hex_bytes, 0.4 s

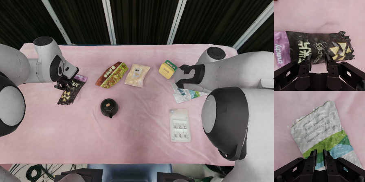R 324 821 385, 5 100 5, -16 6 -98, 14. L -380 812 371, -7 99 -13, -38 -15 -91, 28. Camera 851, 1 92 39, 100 -1 0

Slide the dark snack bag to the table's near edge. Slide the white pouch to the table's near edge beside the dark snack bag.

5F991F85F7EE804859D528658DB8457FA7EF864AA7
